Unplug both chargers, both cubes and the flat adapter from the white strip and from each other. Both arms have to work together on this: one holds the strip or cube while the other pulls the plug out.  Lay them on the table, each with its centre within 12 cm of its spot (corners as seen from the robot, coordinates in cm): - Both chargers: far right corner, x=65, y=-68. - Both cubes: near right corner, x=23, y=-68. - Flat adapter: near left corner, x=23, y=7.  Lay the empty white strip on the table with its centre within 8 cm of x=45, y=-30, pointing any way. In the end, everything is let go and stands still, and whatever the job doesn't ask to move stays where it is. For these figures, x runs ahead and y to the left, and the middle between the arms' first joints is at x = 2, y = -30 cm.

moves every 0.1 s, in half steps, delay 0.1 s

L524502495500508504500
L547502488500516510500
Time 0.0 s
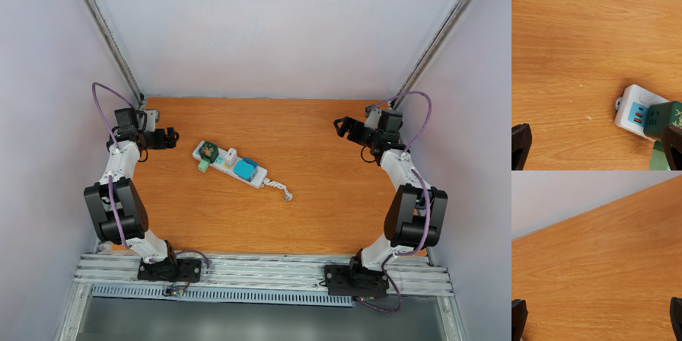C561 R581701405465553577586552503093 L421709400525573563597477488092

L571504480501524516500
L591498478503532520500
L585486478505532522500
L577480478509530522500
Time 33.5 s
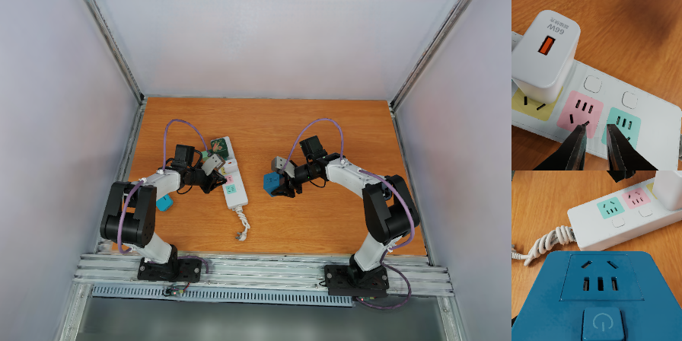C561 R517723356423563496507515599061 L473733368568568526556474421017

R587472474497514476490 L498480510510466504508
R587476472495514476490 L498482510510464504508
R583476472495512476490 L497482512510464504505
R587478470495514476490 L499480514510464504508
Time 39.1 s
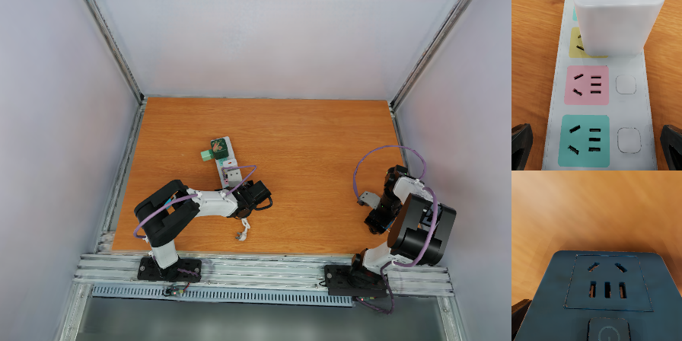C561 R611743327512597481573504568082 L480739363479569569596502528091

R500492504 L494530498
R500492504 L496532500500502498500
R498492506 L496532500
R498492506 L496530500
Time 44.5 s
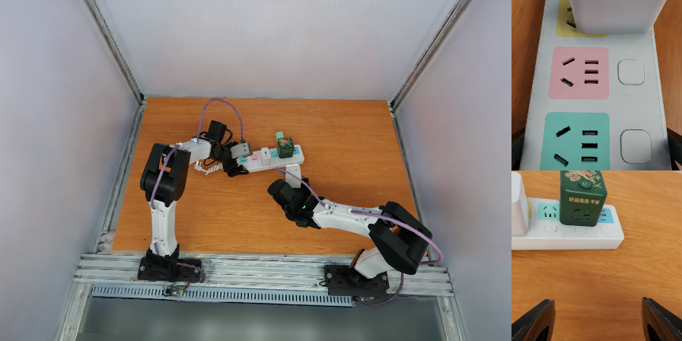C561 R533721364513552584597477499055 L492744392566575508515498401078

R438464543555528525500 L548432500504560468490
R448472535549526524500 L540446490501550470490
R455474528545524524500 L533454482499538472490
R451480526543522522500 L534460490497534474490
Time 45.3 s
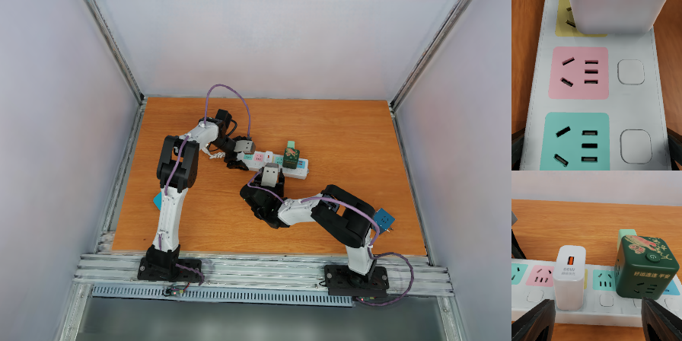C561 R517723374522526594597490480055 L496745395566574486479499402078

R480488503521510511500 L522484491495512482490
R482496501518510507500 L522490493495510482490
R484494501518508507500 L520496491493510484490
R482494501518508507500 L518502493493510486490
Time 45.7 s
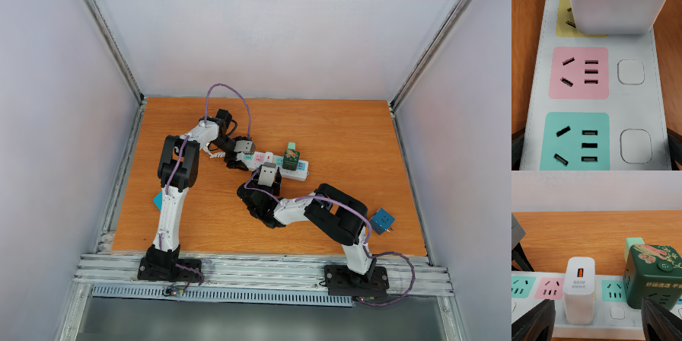C561 R514723375524521595597493477055 L496745395566573484477499403078

R484494499516508507500 L518506493493510486490
R486492497514508507500 L516506491493508486490
R490490494512506507500 L515506489493506488490
R496492494510506507500 L515506489493506488490
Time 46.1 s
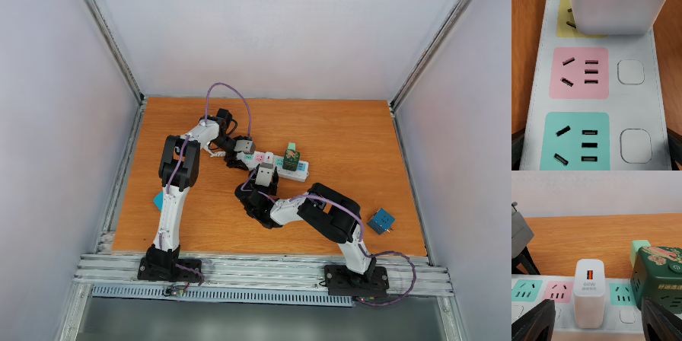C561 R512723376525518595597495475055 L496745395566573482475500403078

R498494492508506506500 L515506489493506488490
R498496492508506506500 L513506489493506488490
R498496492508506506500 L513506489493504488490
R498498494506504506500 L513506489493506488490
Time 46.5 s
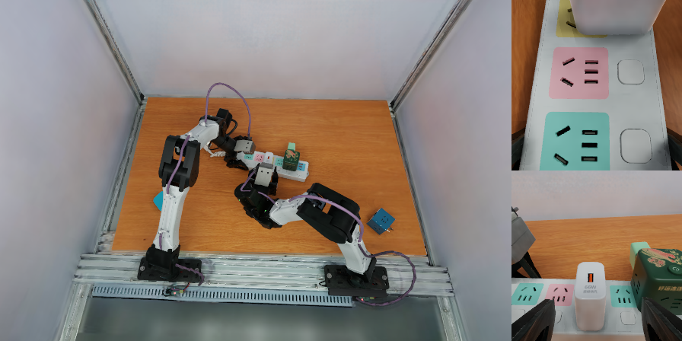C561 R512722376526517595597496474055 L496745395566573482475500403078

R498498496504502504500 L515506489493506488490
L514506491493504488490
L514506491493504488490
L512506491494502490490
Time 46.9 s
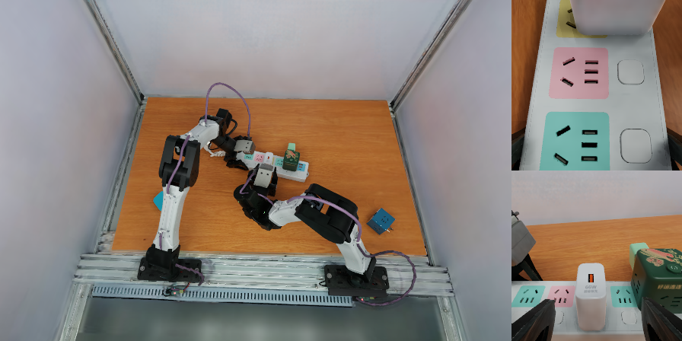C561 R512722376527515595596498473055 L496745395567572482474500403078

L512506491494502490490
L512506491494502490490
L512506491494502490490
R501516516 L504516492494502496490
R502530532500496500500 L496526490494502502490
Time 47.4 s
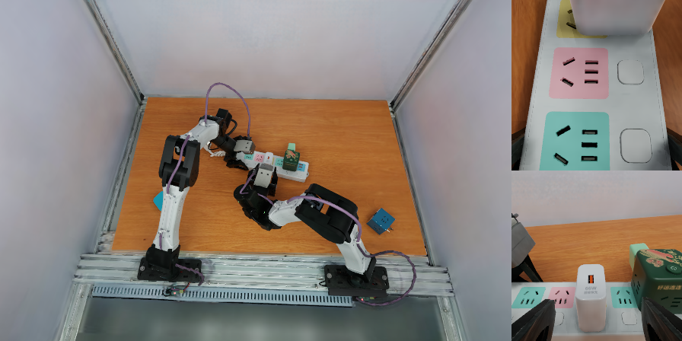C561 R512722376527514595596499473055 L496745395567572482474500403078

R504540550 L487538489494502510490
R505538558498494500500 L481546487493500514490
R505524560500494502500 L477552485493500518490
R499510552500492504500 L473558485493500522490
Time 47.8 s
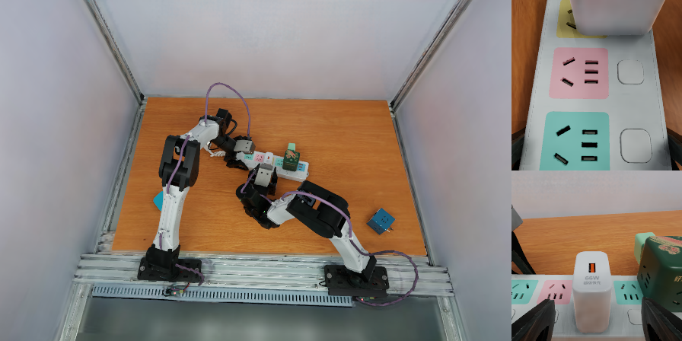C561 R513729380528515595596497472055 L496745395567572482474500403078

R494504538500490502500 L473558483493500522490
R496504534500490500500 L471562483493500524490
R500504532500492500500 L467564484493500526490
R502504532500494500500 L465568482493500528490
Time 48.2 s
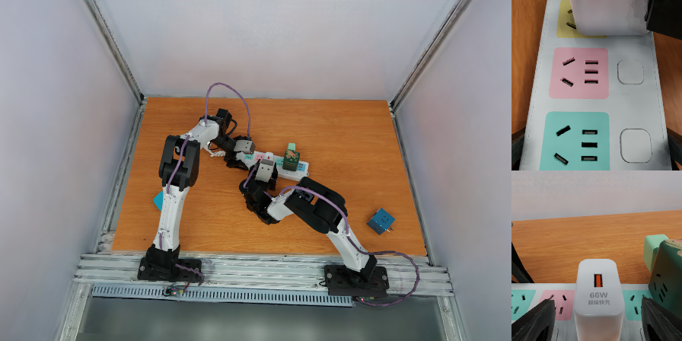C561 R513730385526514595597499474055 L496745395567572482474500403078

R501504530 L463570482493500530490
R501502530 L461574482493500530490
R501502530 L457576482494500532490
R501502526 L457576482494500534490
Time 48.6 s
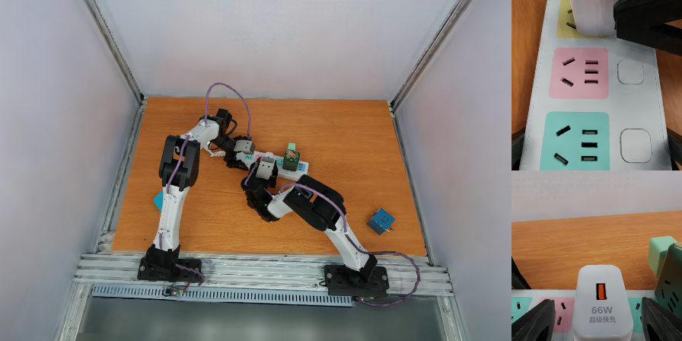C561 R513731388526514596597499474055 L496745395567572482474500403078

R501500520 L457576482492500534490
R499500514 L457576482494500534490
R499500512 L457576482494500534490
R499500512 L457576482494500532490
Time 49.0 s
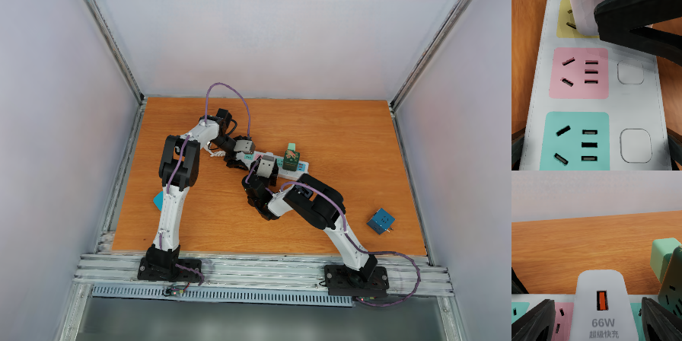C561 R514731390526514596597499474055 L496745395567572482474500403078

R499500512 L457576482494500532490
R500500510 L457576482494500534490
R500500506 L459576480492500534490
L459576480492500532490
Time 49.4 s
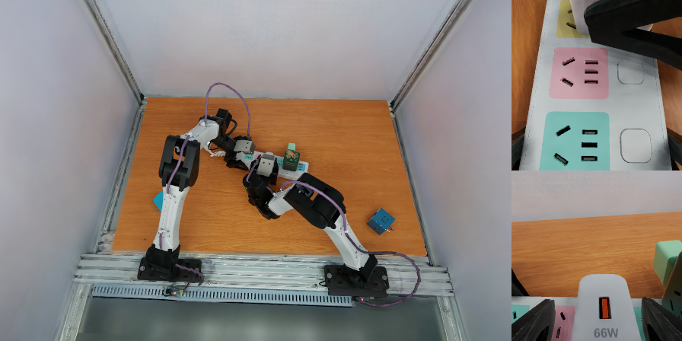C561 R514731391524515596597499476055 L496745395567572482474500403078

L457576482494500532490
L457576482494500534490
L459576480492500534490
L457576482494500532490
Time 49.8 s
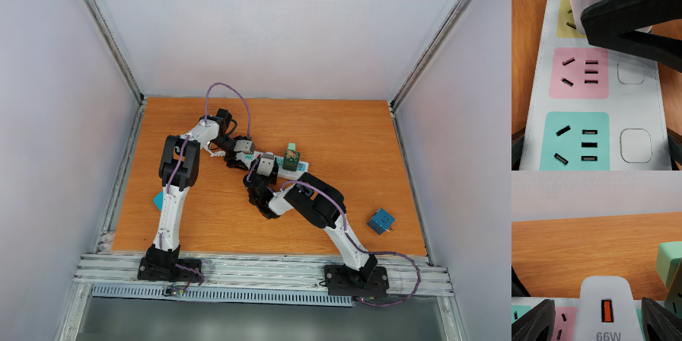C561 R513731391523515596597499476055 L496745395567572482474500403078

R504500498500500500480 L457576482492500532490
R508500498500500500480 L457576482494500534490
R506500498500500500463 L459576480494500534490
R508502498498500500475 L459576480494500532490
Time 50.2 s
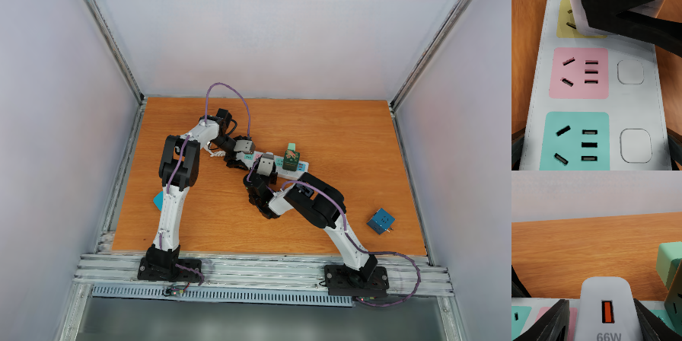C561 R514731391524514596597499476033 L496745395567572482474500403078

R502502498498498500484 L457576482492500532490
R502502498498498500484 L457576482492500532490
R502502498498498500484 L459576480494500534490
R502488498502498504490 L459576480494500532490
R500474500506498510490 L459576480494500532490
R500456502511500515490 L457576482492500534490
R498440504517500519490 L457576480492500534490
